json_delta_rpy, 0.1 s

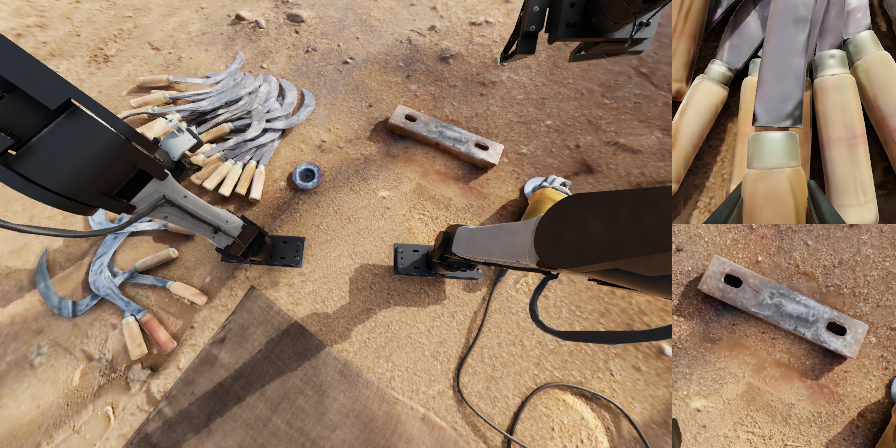R 277 -268 356, 46 -1 -89, 1 -100 1, 98. L 217 441 93, 49 -9 -87, -60 -76 -26, 27. Camera -82 6 601, 28 6 -96, 7 -100 -4

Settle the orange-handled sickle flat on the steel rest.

{"left": {"position": {"x": -2.7, "y": -2.8, "z": 1.7}, "rotation": {"roll": -0.4, "pitch": 0.0, "yaw": -0.1}, "grip": 0.00}}
